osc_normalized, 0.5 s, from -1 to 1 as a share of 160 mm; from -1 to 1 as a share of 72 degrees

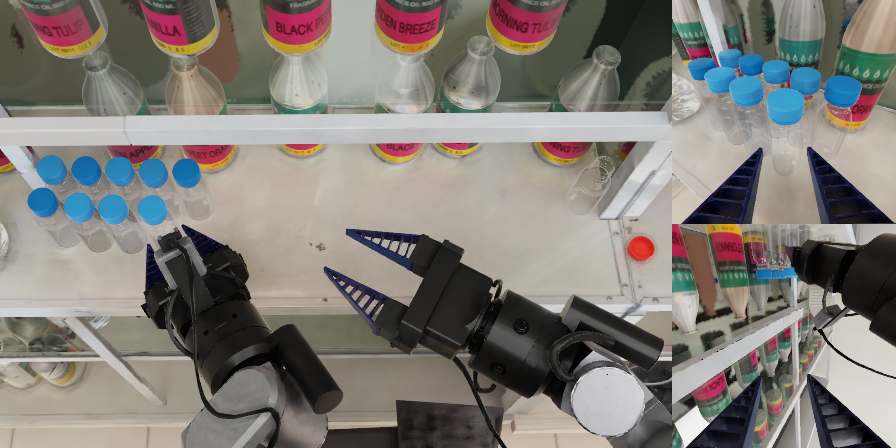R 433 41 209, 51 86 -1, -86 51 4, 46. L 512 247 69, 83 47 -30, 49 -87 0, 46. Camera 139 61 1013, 38 -2 -93, -4 -100 0

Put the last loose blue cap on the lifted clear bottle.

[0.000, 0.000, 0.002, 0.000, 0.000, 0.000, 0.08, -0.247, -0.137, 0.121, 0.000, 0.000, 0.000, 0.13]
